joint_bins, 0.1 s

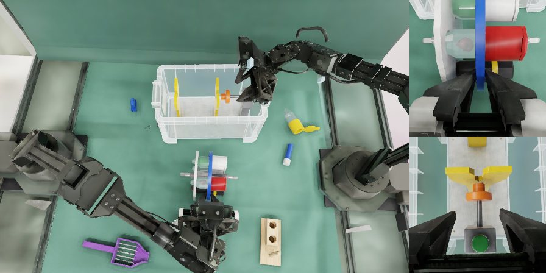R joints -39 -4 22 33 49 -60, 195 -95 173, -5 58 -82, 100 8 0, 56. L joints -30 55 -37 52 106 -119, -92 -24 82, 87 3 -48, 2 -100 -2, 9. Camera -281 -12 924, 40 1 -92, 5 -100 1

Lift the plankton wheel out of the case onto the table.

128 128 128 128 128 128 193 128 130 128 128 127 126 0
